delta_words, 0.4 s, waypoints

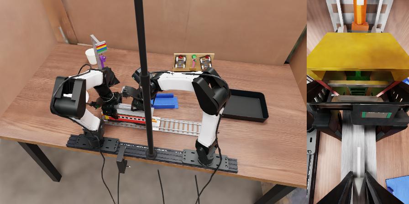R -93 804 665, -51 86 9, 15 -2 99, 18. L -176 852 679, 33 94 -4, 15 -1 99, 69. Camera 919, 0 75 66, 100 0 0

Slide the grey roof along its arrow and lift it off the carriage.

R left 1 up 2 away 1 tipaway 0 close 4 L right 0 close 4
